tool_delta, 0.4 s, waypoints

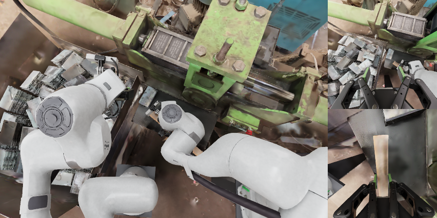R 23 939 145, -1 100 2, 65 -1 76, 35. L -170 608 230, 5 87 49, 99 0 -11, 87. Camera 996, 0 97 25, 100 0 0

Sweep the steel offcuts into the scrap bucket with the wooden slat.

R539487525501496475485 L500500500500500500501
